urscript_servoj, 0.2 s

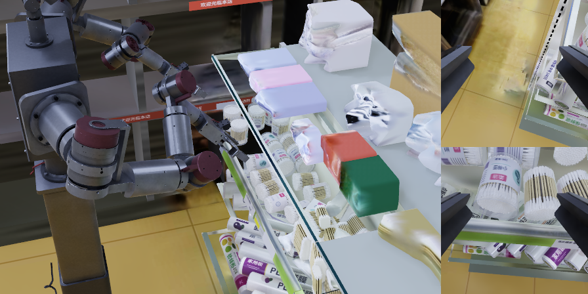R joints 162 -94 -134 -82 15 111 55, 476 -84 109, 67 3 -74, 9 -100 4, 70. L joints 28 76 -7 -119 -26 126 -119, 437 290 112, 66 22 -71, 31 -95 -1, 70. Camera -2 -1525 1283, 22 76 -61, 96 -28 0
servoj([2.8352, -1.6383, -2.3435, -1.4379, 0.2545, 1.9305, 0.9599]) # right
rq_move(40) # right
servoj([0.4828, 1.3223, -0.1238, -2.0762, -0.4517, 2.2036, -2.0702]) # left
rq_move(39) # left

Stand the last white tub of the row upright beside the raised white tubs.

servoj([2.7953, -1.7007, -2.3334, -1.3201, 0.1492, 1.8187, 0.9723]) # right
rq_move(45) # right
rq_move(35) # left
